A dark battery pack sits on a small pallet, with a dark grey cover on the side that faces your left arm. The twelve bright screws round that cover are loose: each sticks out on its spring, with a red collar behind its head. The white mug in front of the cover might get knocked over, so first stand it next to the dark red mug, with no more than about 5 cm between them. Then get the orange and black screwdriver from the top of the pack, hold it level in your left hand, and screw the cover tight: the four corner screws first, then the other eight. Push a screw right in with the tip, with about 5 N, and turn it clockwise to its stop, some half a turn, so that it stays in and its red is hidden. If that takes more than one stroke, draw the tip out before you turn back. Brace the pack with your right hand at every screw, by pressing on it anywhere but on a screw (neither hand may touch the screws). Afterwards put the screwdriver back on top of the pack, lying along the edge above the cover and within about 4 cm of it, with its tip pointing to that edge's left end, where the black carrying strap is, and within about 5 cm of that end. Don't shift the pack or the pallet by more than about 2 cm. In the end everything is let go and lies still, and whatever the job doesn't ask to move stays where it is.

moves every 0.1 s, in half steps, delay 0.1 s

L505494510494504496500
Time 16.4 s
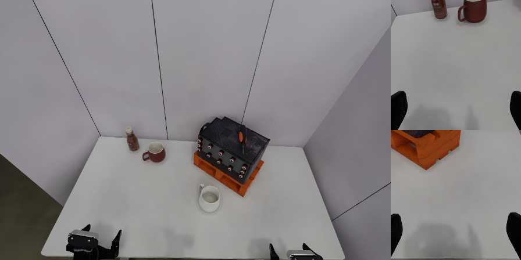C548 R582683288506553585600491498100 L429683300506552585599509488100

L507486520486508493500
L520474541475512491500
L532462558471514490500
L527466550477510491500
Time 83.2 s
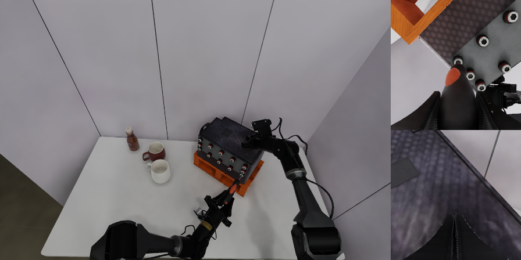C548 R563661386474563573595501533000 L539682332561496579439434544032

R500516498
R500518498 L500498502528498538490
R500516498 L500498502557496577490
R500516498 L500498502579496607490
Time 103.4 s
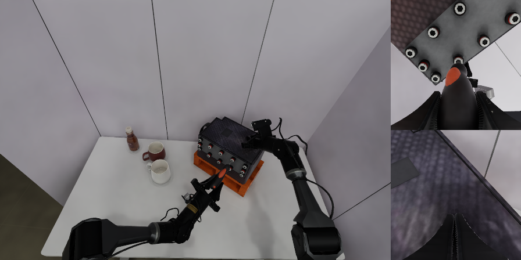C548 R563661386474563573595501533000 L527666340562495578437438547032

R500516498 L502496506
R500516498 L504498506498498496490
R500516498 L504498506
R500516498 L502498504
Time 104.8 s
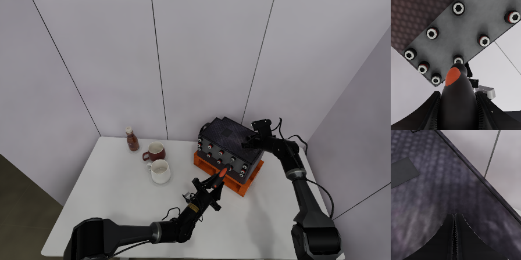C548 R563661386474563573595501533000 L528666340562496578446425539032

R500516498 L502498500583496617490
R500516498 L502498502585496621490
R500516498 L502498500586496623490
R500516498 L502500500586498623490
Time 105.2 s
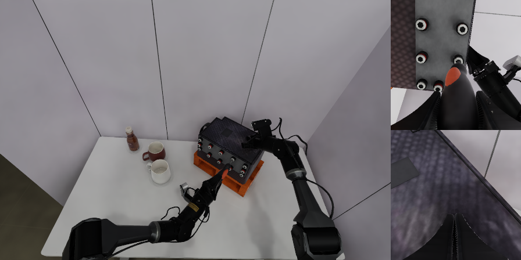C548 R563661386474563573595501533000 L528666340563499578506400494032

R500516498 L502500500584498623490
R500516498 L502500500583498621490
R500516498 L502500500583498621490
R500518498 L502500500583496621490
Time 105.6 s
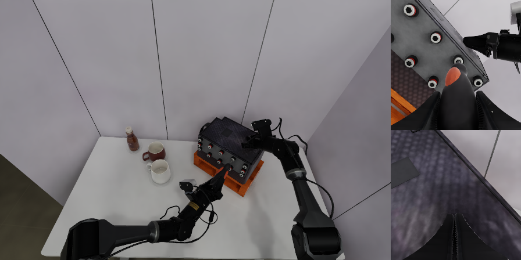C548 R563661386474563573595501533000 L528666340561504579564439453032

R500516498 L502500500584496623490
R500516498 L502500502584496623490
R500516498 L500502504585496621490
R500516498 L500502504585496621490
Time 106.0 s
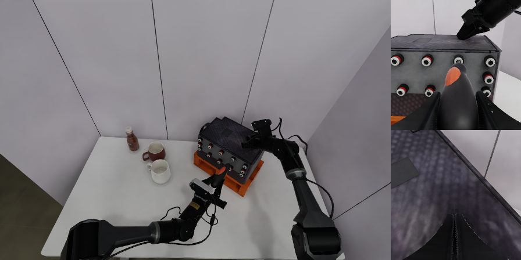C548 R563661386474563573595501533000 L528665340558506581579518442032

R500516498 L500502504585496621490
R500516498 L500502504585494621490
R500516498 L500502504585494619490
R500518498 L500504504557496581490
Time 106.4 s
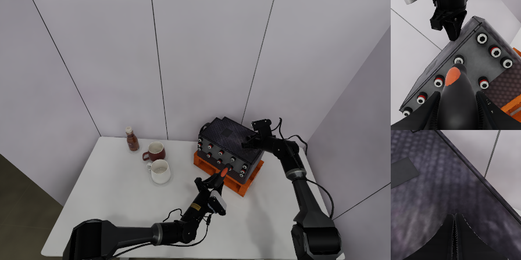C548 R563661386474563573595501533000 L528665340555503584542585469032

R500516498 L500504504529498542490
R500516498 L489504485509500515490
R500516498 L476504467
R500516498 L463506482497508488490
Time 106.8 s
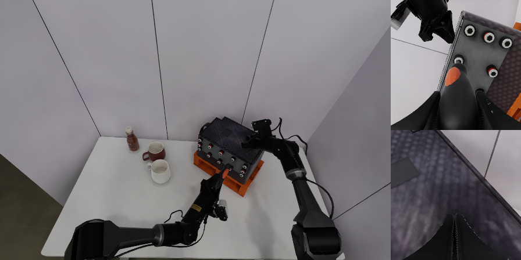C548 R563661386474563573595501533000 L526666338555502584525595481032

R500516498 L456504499492516472490
R500516498 L449506519490520469490
R500516498 L448506527490518475490
R500516498 L453510525491516481490
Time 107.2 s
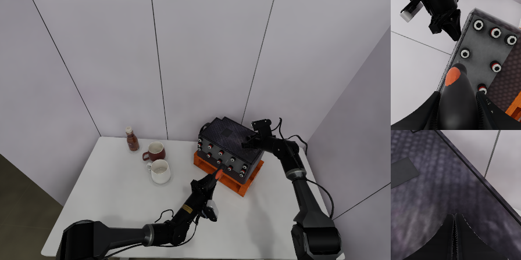C548 R563661386474563573595501533000 L518665342561496579538589476032

R500516498 L461510518491514485490
R500518498 L467512514491512489490
R500518498494500498500 L473512510491510490490
R500516498 L476512507494508494490
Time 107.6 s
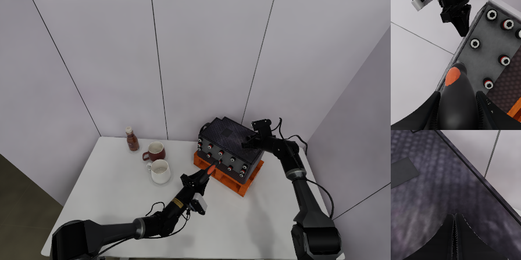C548 R563661386474563573595501533000 L514665345564493576543586472032

R500516498 L484512503466510464490
R500516498 L490510499438512432490
R500516498 L494510496416514407490
R500516498 L492510496408514399490
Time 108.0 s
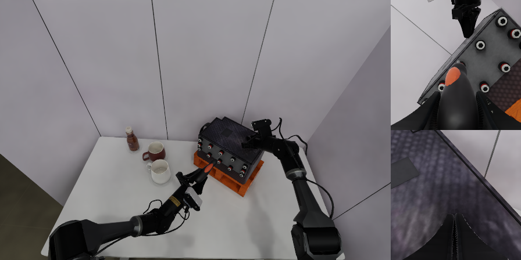C548 R563661386474563573595501533000 L513665345565493575563561452032

R502516498 L492510496406514397490
R502516498 L492510496406514397490
R502516498 L494510496406514397490
R500516498 L494510496406514397490
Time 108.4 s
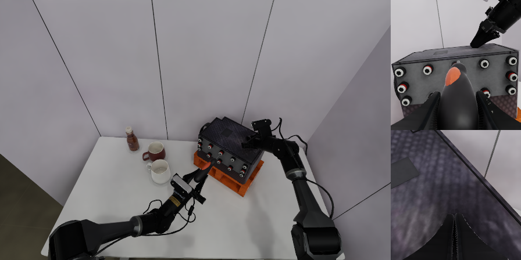C548 R563661386474563573595501533000 L513665346565493575573479435032

R500516498 L494510496406514397490
R500516498 L494512496406512397490
R500516498 L494510498406512399490
R500518498 L492510498406512397490
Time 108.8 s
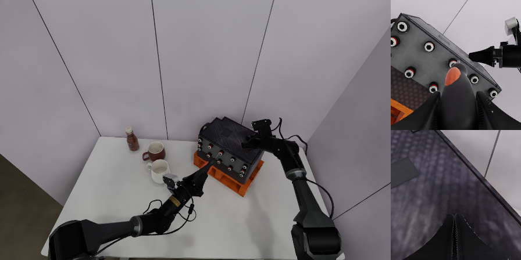C548 R563661386474563573595501533000 L512666346565493575545423454032

R500516498 L494510496408514397490
R502516498 L494508496408514397490
R502516498 L494506496408512397490
R500516498 L494506496408512397490
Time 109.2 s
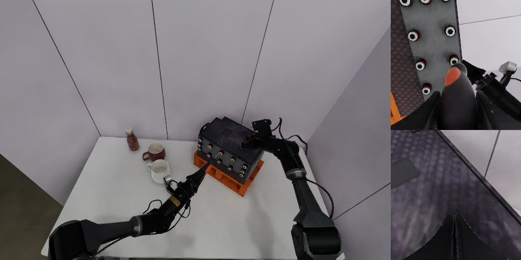C548 R563661386474563573595501533000 L512666346565493576489401501032

R500516498 L500506500429508422490
R500518498 L504504502449506447490
R502516498 L508502506466502466490
R500516498 L512504505475502477490
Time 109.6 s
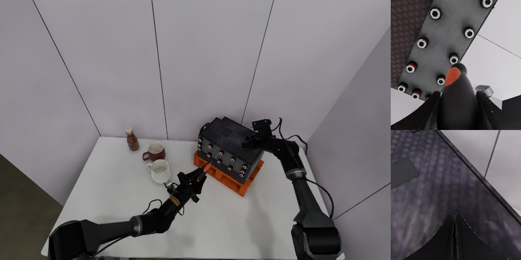C548 R563661386474563573595501533000 L513665347565493576455416531032

R500516498 L514508507477500483490
R500516498 L510512503483500491490
R502516498 L506514500490500497490
R502516498 L502514498494500500490
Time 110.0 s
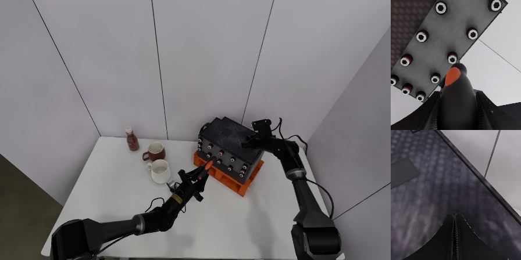C548 R563661386474563573595501533000 L514665348564494577448423536032

R500516498 L502512498
R500516498 L502512498
R500516498 L502510498
R500516498 L502510498
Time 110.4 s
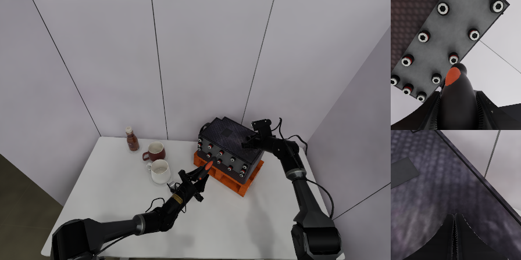C548 R563661386474563573595501533000 L514665348564494577448423537032

R500516498 L500508498
R500516498 L500506498
R502516498 L500504498
R502518498 L500504498
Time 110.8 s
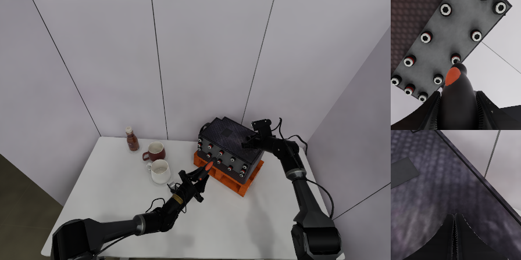C548 R563661386474563573595501533000 L514666347564495577448423538032

R502516498
R500516498
R500518498494498498500 L502502500
R500516498 L504502502500502502490
R500516498 L506502504
R500516498 L508500506
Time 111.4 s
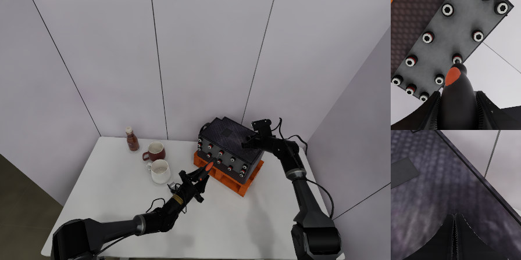C548 R563661386474563573595501533000 L515667347564497577449423539032

R500516498 L506496506
R500516498 L504492506
R500518498 L502488504
R500516498 L502488504
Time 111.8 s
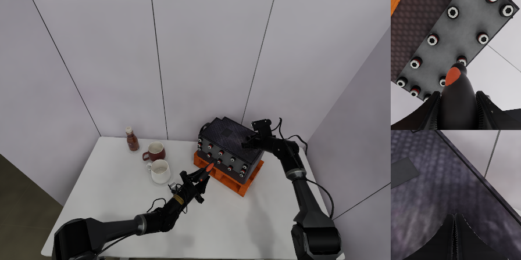C548 R563661386474563573595501533000 L515668347564497577450423539032

R500516498 L502488504
R500518498 L502488504
R500516498 L502490504
R500516498 L502492502
R500516498 L500494502
R500516498 L500496500
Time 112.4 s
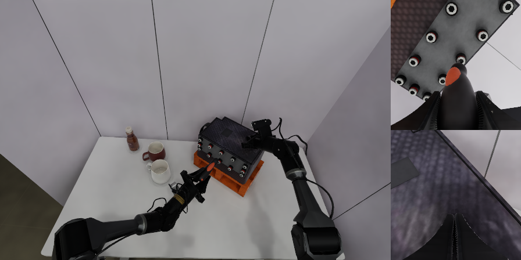C548 R563661386474563573595501533000 L516667347565496576450423539032

R500516498
R500516498
R500518498
R500516498 L498498502
R500516498 L498498502500498498490
R500518498 L498496504
R500516498 L496496504
R500516498 L496496504498498496490
R500516498 L494498504
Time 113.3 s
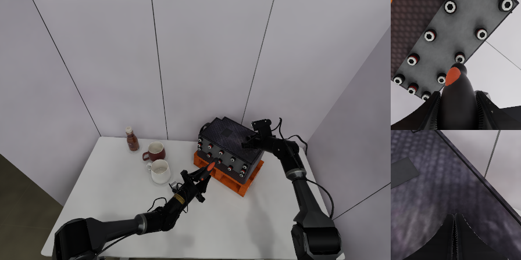C548 R563661386474563573595501533000 L516666347565496576449423539032

R500516498 L494498506
R500516498 L494496506498496496490
R500516498 L494496506
R500516498 L494496506
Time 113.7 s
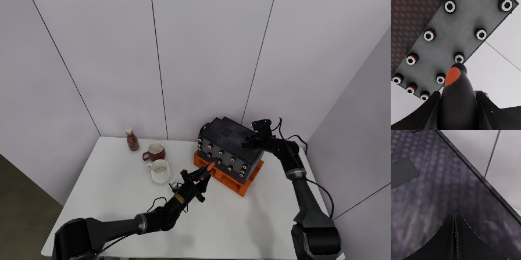C548 R563661386474563573595501533000 L516666348564496576448424539032

R500516498 L498500508
R500516498 L503500510
R500516498 L503502510
R500516498 L502502508
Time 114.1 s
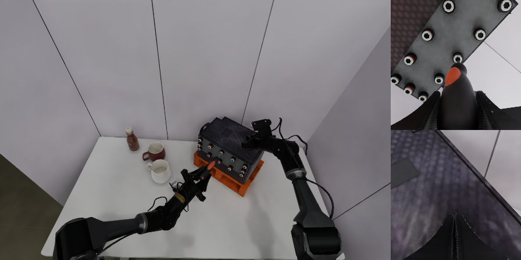C548 R563661386474563573595501533000 L516666348564495577448424539032

R500516498 L502502508
R500516498 L502500508
R500516498 L502500508
R500516498 L502502508
R500516498 L502502508
R500516498 L502502508
R500516498 L502500508
R500516498 L502500508
R500516498 L494502498
R500516498 L487502489
R500516498 L479506483504500506490
R500516498 L471510482511502509490
R500516498 L469512484513504511490
R500516498 L477510485511504511490
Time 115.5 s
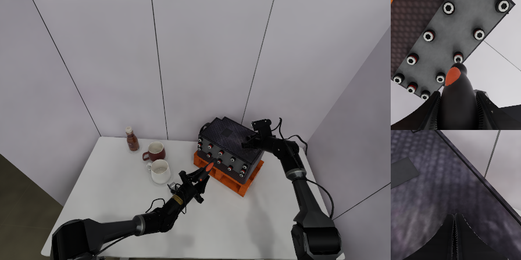C548 R563661386474563573594501533000 L514667346565495576451421537032

R500516498 L490502495504502506490
R500516498 L500500500500500500490
R500516498 L504500504498498498490
R500516498 L506500508496498496490
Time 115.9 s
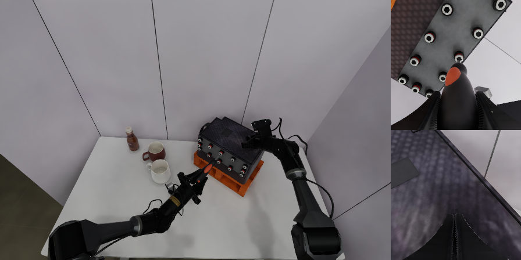C548 R563661386474563573595501533000 L513666346566494575452420536032

R500516498 L509502510494498496490
R500516498 L504506508494498498490
R500516498 L502508504494498498490
R500516498 L500512502494498500490
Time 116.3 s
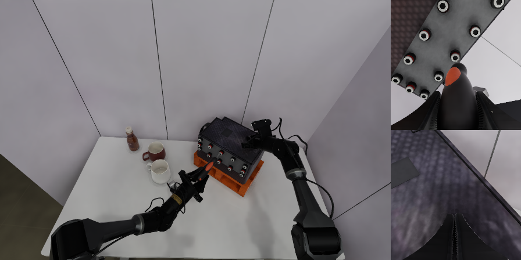C548 R563661386474563573595501533000 L514665347565493575451421536032

R500516498 L500512500494498500490
R500516498 L500510500
R500516498 L500510498
R500516498 L502508498
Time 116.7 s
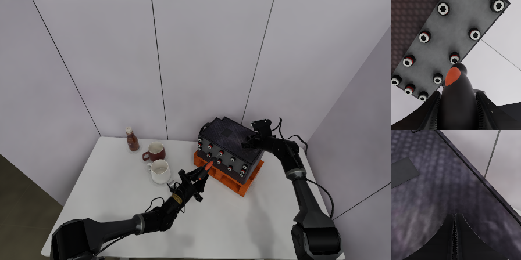C548 R563661386474563573595501533000 L514666348565495576450422537032

R500516498 L502508498
R500516498 L500506498
R500516498
R500518498
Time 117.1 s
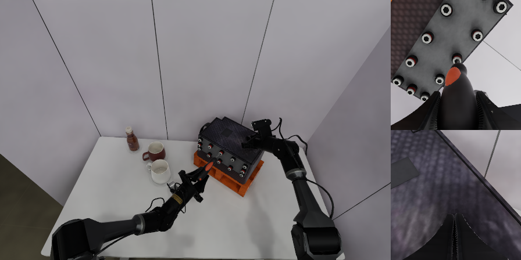C548 R563661386474563573594501533000 L514666347565495576450422538032

R500516498
R500516498 L502502500
R500516498 L506500502
R500516498 L508500504498500500490
R500516498 L508498504
R500516498 L506496504
R500516498 L504494504
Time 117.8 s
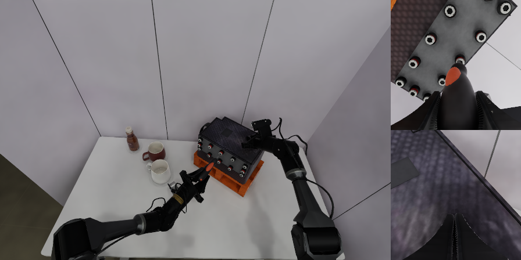C548 R563661386474563573594501533000 L515667348565497576451422539032

R500516498 L504494502
R500516498 L504494502
R500516498 L504494502
R500516498 L502494502
R500516498 L502494500
R500516498 L500496500
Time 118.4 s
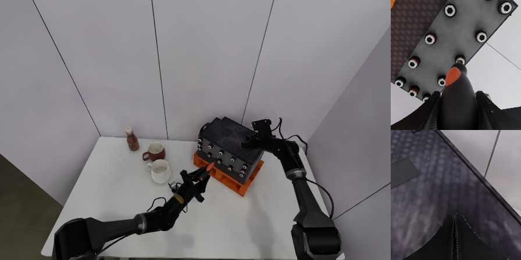C548 R563661386474563573594501533000 L516667348565497576450422539032

R500516498
R500516498 L500496502500500498490
R500516498 L500494502
R500516498 L500494502
R500516498 L498494502500500496490
R500516498 L498494502
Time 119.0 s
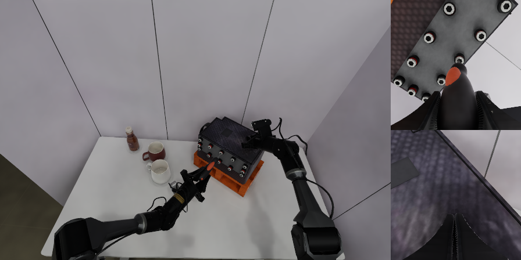C548 R563661386474563573594501533000 L516666348565496576450422539032

R500516498 L498494502
R500516498 L498494504
R500516498 L498492504
R500516498 L500494506500498496490
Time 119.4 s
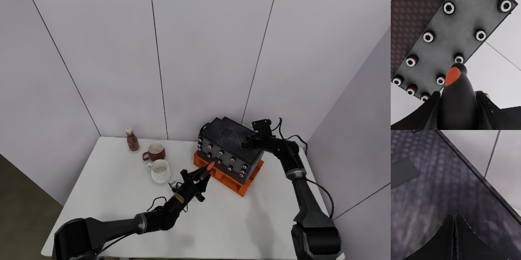C548 R563661386474563573594501533000 L516666348565496576449423539032

R500516498 L502498508
R500516498 L502500508
R500516498 L502500508
R500516498 L502498508
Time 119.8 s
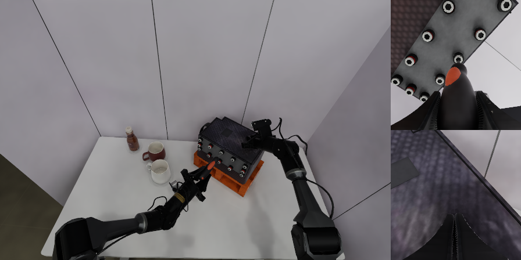C548 R563661386474563573594501533000 L516666348565496576449423539032

R500516498 L502500508
R500516498 L502498508
R500516498 L502498508
R500516498 L502500508
R500516498 L502498508
R500516498 L502498508
R500516498 L502498508
R500516498 L494500498
R500518498 L487500489
R500516498 L479504485504500504490
R500516498 L471508484508502508490
R500516498 L469510484513504511490
R500516498 L473508490511502509490
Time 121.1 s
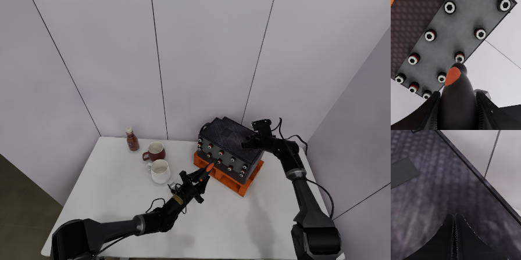C548 R563661386474563573594501533000 L514667345567496575453420538032

R500516498 L484500499506500504490
R500516498 L494494504502498498490
R500516498 L498494508500496496490
R500518498 L503494510498496494490
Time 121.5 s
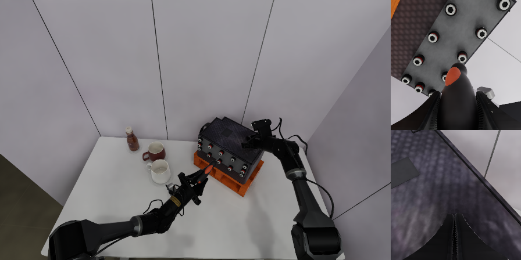C548 R563661386474563573594501533000 L514667346567496574453420537032

R500516498 L505496514496496494490
R500516498 L503500510496496496490
R500518498 L498502506
R500516498 L498504502
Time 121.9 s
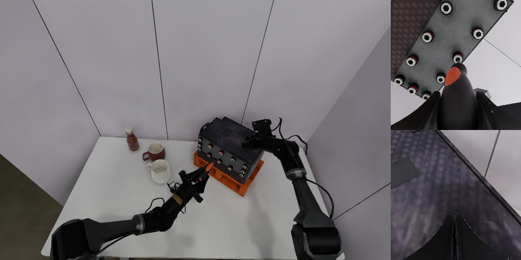C548 R563661386474563573594501533000 L515666347565495576451421537032

R500516498 L498506502
R500516498 L498504500
R500516498 L498506500
R500516498 L498504500
R500516498 L498504500
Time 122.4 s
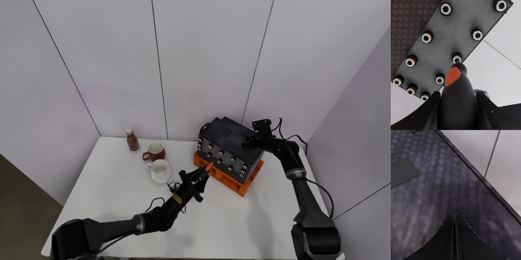C548 R563661386474563573594501533000 L514666347565495576450422537032

R500518498 L498504500
R500516498
R500516498
R500516498
R500516498
R500516498
R500516498
R500518498 L502502500
R500516498 L506500502498500498490
R500516498 L508500504
R500516498 L510498503
R500516498 L508494504
R500516498 L506490502
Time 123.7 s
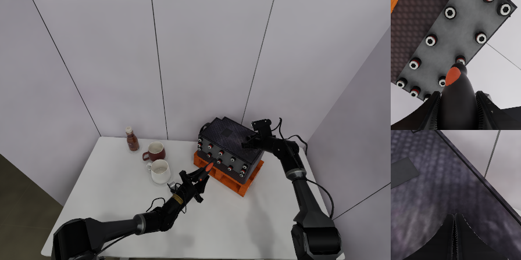C548 R563661386474563573594501533000 L515668348565497576451422538032

R500516498 L506490502
R500516498 L506490502
R500516498 L506490502
R500516498 L504490500
R500516498 L502492500
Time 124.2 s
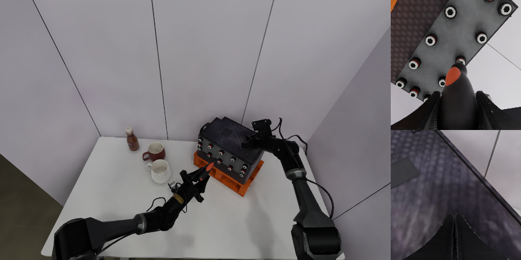C548 R563661386474563573594501533000 L515667348565497576451422539032

R500516498 L502494500
R500516498 L500496500
R500518498
R500516498
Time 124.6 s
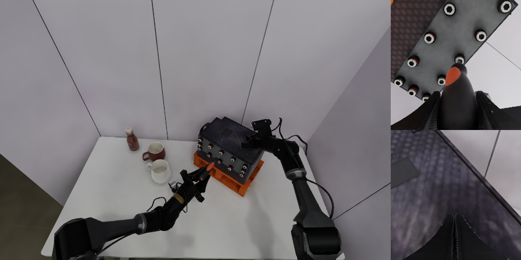C548 R563661386474563573594501533000 L516667348565496576450423539032

R500516498
R500516498 L500498500498500498490
R500516498 L500496502
R500516498 L500494502
R500516498 L498494502
R500516498 L498494502500498498490
R500516498 L498494502
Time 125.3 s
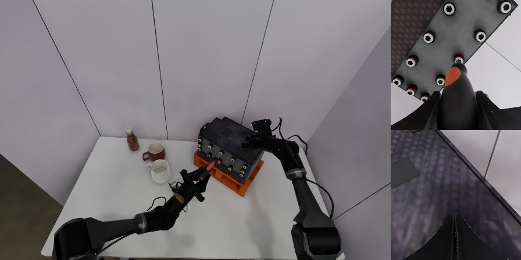C548 R563661386474563573594501533000 L516666348565496576449423539032

R500516498 L502494504
R500516498 L504496506
R500516498 L506498508
R500516498 L504498508500498500490
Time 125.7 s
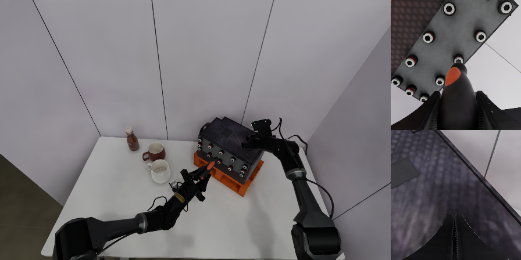C548 R563661386474563573594501533000 L516666349564496577449424539032

R500516498 L502498504
R500516498 L502498504
R500516498 L502498504
R500516498 L502498504
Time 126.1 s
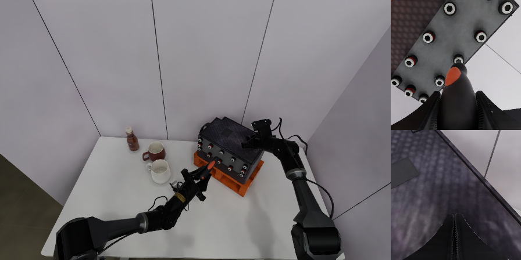C548 R563661386474563573594501533000 L517666349564496577448424540032

R500516498 L502498504
R500516498 L500498504
R500516498
R500516498
R500516498 L502498504528498538490
R500516498 L502498504557498577490
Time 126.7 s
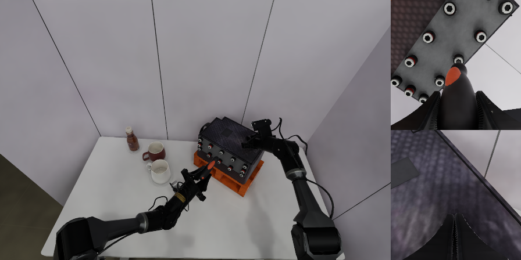C548 R563661386474563573594501533000 L517666349564496577451421537032

R500516498 L502498504578496605490
R500518498 L502500502585496617490
R500516498 L502500502587496619490
R500516498 L502500502587496621490
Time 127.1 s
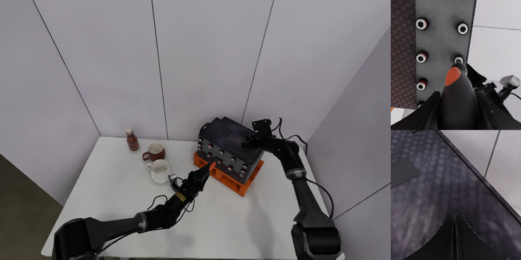C548 R563661386474563573594501533000 L517666349565501576507400495032

R500516498 L500500504587496621490
R500518498 L500500504587496621490
R500516498 L500500504585496619490
R500516498 L500500504585496619490
